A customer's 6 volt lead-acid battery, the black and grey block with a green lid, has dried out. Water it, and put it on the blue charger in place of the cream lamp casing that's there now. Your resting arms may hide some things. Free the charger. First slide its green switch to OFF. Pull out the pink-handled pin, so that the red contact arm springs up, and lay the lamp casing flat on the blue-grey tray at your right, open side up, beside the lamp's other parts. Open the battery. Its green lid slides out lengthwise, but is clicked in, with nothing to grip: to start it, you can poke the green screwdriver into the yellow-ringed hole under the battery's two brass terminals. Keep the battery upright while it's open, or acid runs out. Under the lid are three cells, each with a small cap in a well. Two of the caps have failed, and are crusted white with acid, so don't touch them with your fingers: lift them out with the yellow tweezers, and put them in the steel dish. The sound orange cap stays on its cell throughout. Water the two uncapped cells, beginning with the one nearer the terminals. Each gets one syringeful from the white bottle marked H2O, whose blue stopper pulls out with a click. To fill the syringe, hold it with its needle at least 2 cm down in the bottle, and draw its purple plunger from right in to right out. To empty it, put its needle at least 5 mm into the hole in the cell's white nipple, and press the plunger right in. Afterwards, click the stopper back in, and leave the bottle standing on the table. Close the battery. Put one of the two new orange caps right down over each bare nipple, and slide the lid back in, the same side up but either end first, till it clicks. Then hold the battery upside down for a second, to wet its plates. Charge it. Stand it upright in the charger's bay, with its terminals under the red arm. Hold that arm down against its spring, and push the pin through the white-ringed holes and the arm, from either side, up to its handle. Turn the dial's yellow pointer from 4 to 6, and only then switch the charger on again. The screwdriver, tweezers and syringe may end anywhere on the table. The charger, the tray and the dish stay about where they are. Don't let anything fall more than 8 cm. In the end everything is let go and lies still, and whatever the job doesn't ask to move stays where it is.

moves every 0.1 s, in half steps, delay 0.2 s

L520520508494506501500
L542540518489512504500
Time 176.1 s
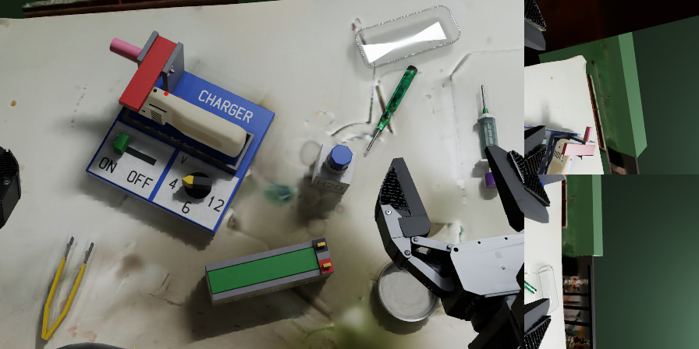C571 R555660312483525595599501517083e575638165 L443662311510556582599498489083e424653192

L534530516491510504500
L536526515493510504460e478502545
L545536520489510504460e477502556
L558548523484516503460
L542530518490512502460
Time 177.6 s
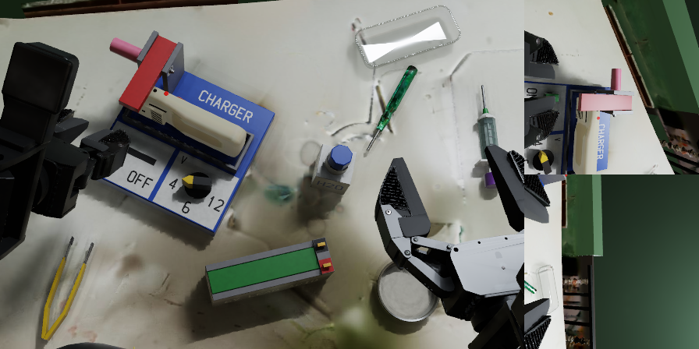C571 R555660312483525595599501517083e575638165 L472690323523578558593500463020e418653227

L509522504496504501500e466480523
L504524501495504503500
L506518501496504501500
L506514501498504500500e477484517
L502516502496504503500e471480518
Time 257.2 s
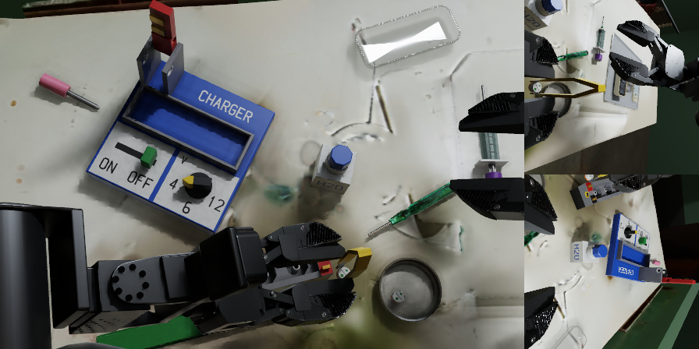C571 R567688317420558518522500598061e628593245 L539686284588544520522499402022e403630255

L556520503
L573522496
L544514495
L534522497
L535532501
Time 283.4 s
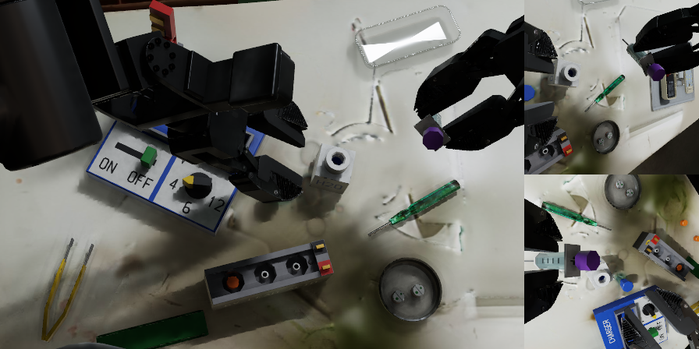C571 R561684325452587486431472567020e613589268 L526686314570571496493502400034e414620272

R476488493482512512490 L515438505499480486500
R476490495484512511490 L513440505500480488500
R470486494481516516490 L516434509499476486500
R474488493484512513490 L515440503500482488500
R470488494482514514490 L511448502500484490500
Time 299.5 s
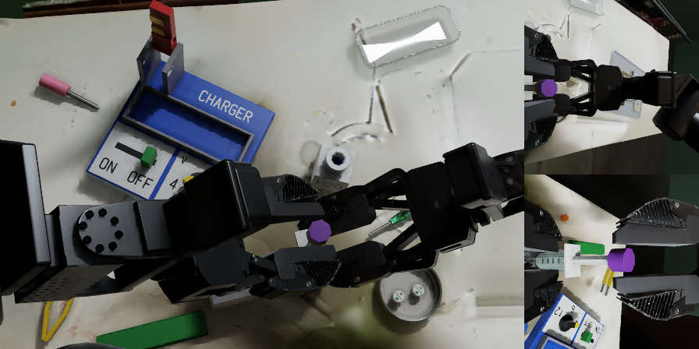C571 R526687289415547478475499597020e621601256 L528664289580556522526500403029e402634250

hold
hold
hold
hold
R500498500 L498500498
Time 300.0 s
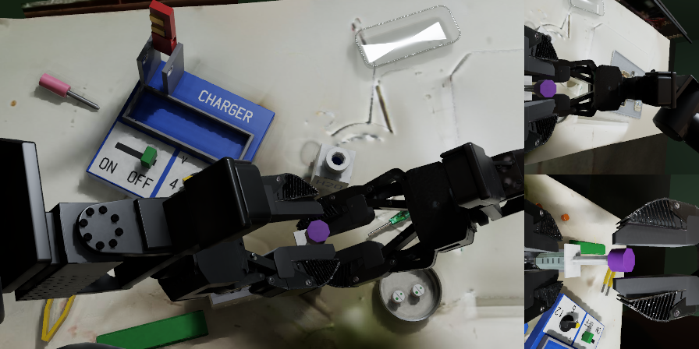C571 R526687289415548478474499597020e621601256 L528664289580556521526500403029e402634250

R500496500 L497496496
R500500500 L499500496
R502504500 L501504496
R502510500 L499512496
R502514498 L499516496
R500514498 L500514498
R502508498 L500508498
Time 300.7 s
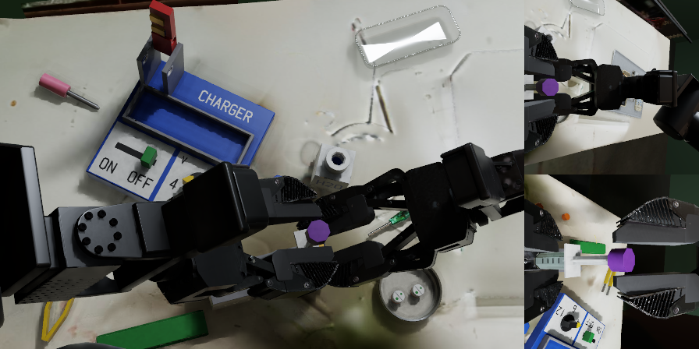C571 R526688289415547478475499597020e620601256 L528665289580556522526500403029e402634249

hold
hold
hold
hold
L500500498500500502480
L500500498500500502480
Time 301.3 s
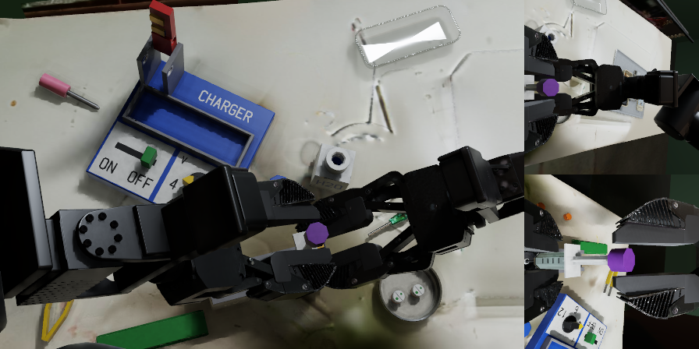C571 R526689289415548478475499597020e620602256 L528666289580556521526500403029e401634249

L504496499500500500484
L504494499500500498490
L504494499500502498490
L504494499500502498490
L502508500
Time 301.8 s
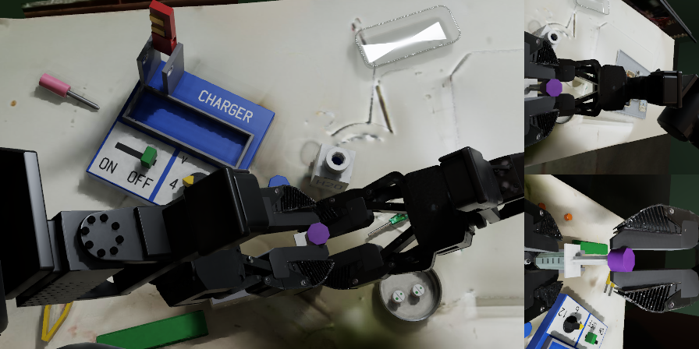C571 R526690289415548478475499597020e620602256 L527667288579557521526500403020e401634249

L502522500
L502532500
L502532500
L502522500
L500516500
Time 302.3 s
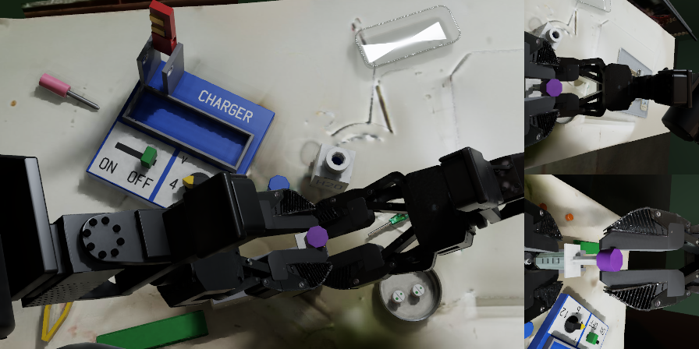C571 R526690289415548478475499597020e620602256 L528671289580556521525500403020e401634248

L500516500
L500516500
L500516500
L502514500
L502514500
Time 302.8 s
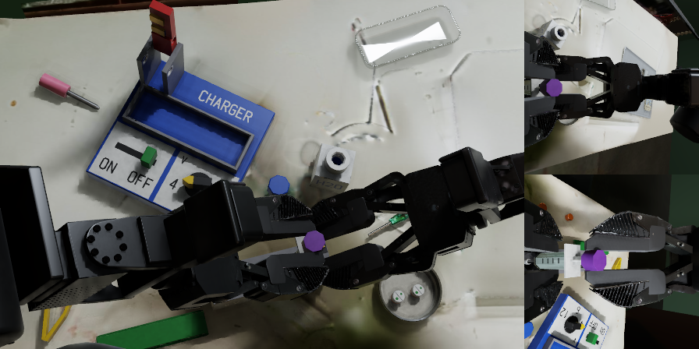C571 R526690289415548478475499597020e620602256 L528675289580556521525500403020e401635246

L500512500
L500506500500498500514
L500504500500498500511
L500502500500500500508
R503502504
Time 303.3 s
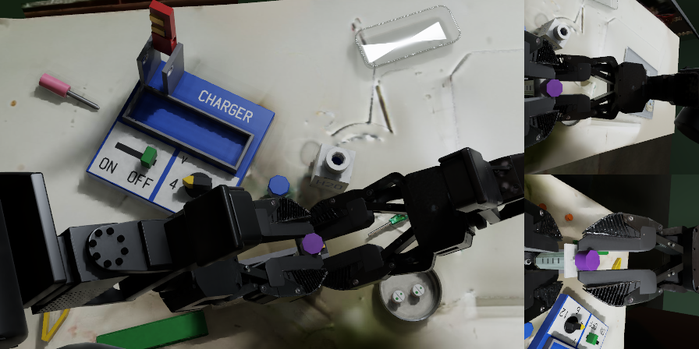C571 R526690289415548478475499597020e620602256 L527678289580556521526500403024e400635246

R503502504
R503502504
R503502504
R503502504
R503502504
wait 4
R500486500 L500484500
R500472500 L500470500
R500462500 L502456500
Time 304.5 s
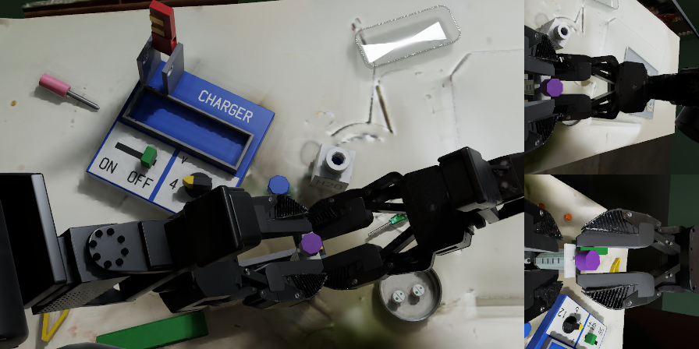C571 R526689289415548478475499597020e620602256 L527678288580557521526500403029e401635246

R500462500 L502454500
R502454510 L508448509
R506446517 L510442518
R512450540 L518444539
R519460555 L523450554
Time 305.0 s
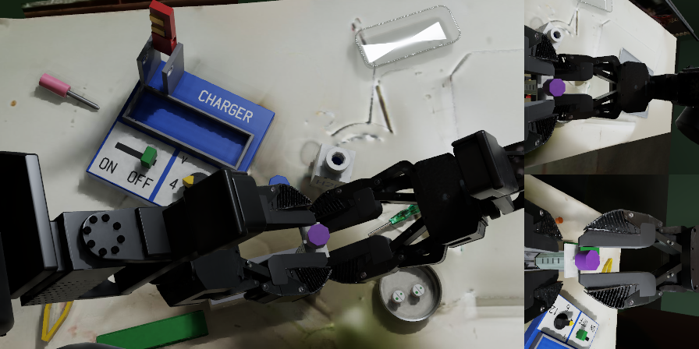C571 R527680290415548478475500597020e623597254 L528669289580557520526499403029e402634249

R522472557 L521462555
R524480558 L522472559
R525486564e485514517 L527482562e544498538
R523490563e485516517 L524486560e542496534
R522502559 L523496554
